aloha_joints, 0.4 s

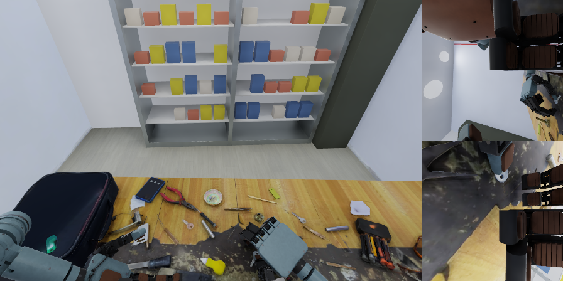R joints 134 -62 -32 96 93 72 118, 350 -130 13, 26 10 -96, -91 -30 -28, 33, tips -72 -77 105, -77 -119 114, -56 -132 113, -14 -81 61, 5 -92 52. L joints -122 -37 -37 123 -84 -61 33, 249 131 190, 22 -76 61, -40 -64 -65, 147, tips -82 47 121, -117 209 88, -93 223 82, -12 82 61, 8 92 53. Torso joints 138. Base. Camera 56 2 666, 79 0 -61, -1 -100 0
[-2.130, -0.651, -0.654, 2.146, -1.472, -1.065, 0.583, 1.00, -0.082, 0.047, 0.121, -0.117, 0.209, 0.088, -0.093, 0.223, 0.082, -0.012, 0.082, 0.061, 0.008, 0.092, 0.053, 2.336, -1.083, -0.553, 1.673, 1.630, 1.259, 2.061, 0.23, -0.072, -0.077, 0.105, -0.077, -0.119, 0.114, -0.056, -0.132, 0.113, -0.014, -0.081, 0.061, 0.005, -0.092, 0.052, 0.138, 0.000, 0.000, 0.000]

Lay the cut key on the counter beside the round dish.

[-2.130, -0.651, -0.654, 2.146, -1.472, -1.065, 0.583, 1.00, -0.082, 0.047, 0.121, -0.117, 0.209, 0.088, -0.092, 0.222, 0.082, -0.012, 0.082, 0.061, 0.008, 0.092, 0.053, 2.354, -1.074, -0.570, 1.668, 1.604, 1.243, 2.102, 0.25, -0.072, -0.077, 0.105, -0.077, -0.119, 0.114, -0.055, -0.131, 0.113, -0.014, -0.081, 0.061, 0.005, -0.092, 0.052, 0.138, 0.000, 0.000, 0.000]
